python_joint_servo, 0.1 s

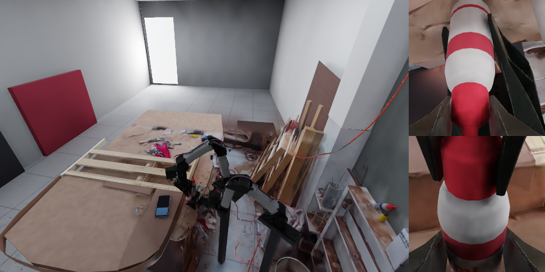R joints 119 146 65 80 1 0, -281 310 41, -48 88 0, 88 48 0, 37. L joints 153 104 76 -63 -1 52, -281 314 110, 1 -2 -100, 98 18 1, 25. Camera -801 -405 1064, 59 63 -50, 73 -68 0
right.servo_j([2.078, 2.540, 1.139, 1.399, 0.009, -0.003])
right.gripper.move(0.037)
left.servo_j([2.663, 1.814, 1.321, -1.096, -0.011, 0.906])
left.gripper.move(0.025)

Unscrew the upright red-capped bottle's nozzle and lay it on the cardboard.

right.gripper.move(0.000)
left.servo_j([2.722, 1.860, 1.385, -1.111, 0.005, 0.372])
left.gripper.move(0.000)
